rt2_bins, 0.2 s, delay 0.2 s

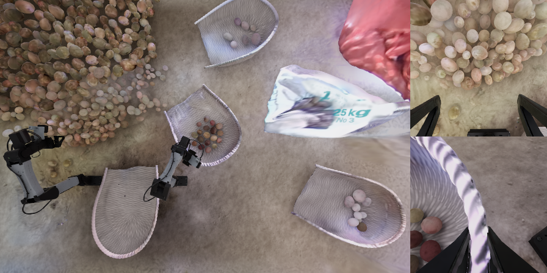R 138 -485 124, -36 -59 -72, -87 49 2, 21. L 281 352 312, 46 -1 -89, -1 -100 0, 98. Camera 161 -542 1433, 12 0 -99, 0 -100 0

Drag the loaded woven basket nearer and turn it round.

0 122 110 136 129 128 145 255 128 128 128 128 128 128 0
